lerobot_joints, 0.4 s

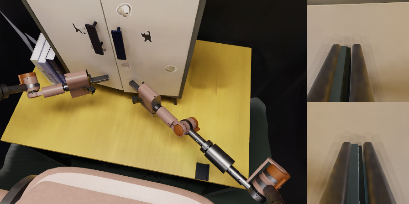R joints 133 -91 -156 -58 72 -1 -123, 529 137 254, 61 78 -13, 10 9 99, 0. L joints 31 41 13 -76 144 38 -120, 535 258 253, 52 -84 -14, -7 12 -99, 0. Camera 68 -43 1132, 41 8 -91, 19 -98 0
{"right_j1.pos": 132.6, "right_j2.pos": -90.5, "right_j3.pos": -156.3, "right_j4.pos": -58.4, "right_j5.pos": 72.4, "right_j6.pos": -1.0, "right_j7.pos": -122.6, "right_grip.pos": 0, "left_j1.pos": 31.4, "left_j2.pos": 40.6, "left_j3.pos": 12.9, "left_j4.pos": -75.9, "left_j5.pos": 144.2, "left_j6.pos": 38.3, "left_j7.pos": -120.0, "left_grip.pos": 0}

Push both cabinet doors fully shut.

{"right_j1.pos": 138.8, "right_j2.pos": -90.3, "right_j3.pos": -164.3, "right_j4.pos": -55.9, "right_j5.pos": 74.6, "right_j6.pos": -4.0, "right_j7.pos": -116.6, "right_grip.pos": 0, "left_j1.pos": 28.9, "left_j2.pos": 42.8, "left_j3.pos": 15.1, "left_j4.pos": -71.9, "left_j5.pos": 146.0, "left_j6.pos": 40.8, "left_j7.pos": -123.7, "left_grip.pos": 0}
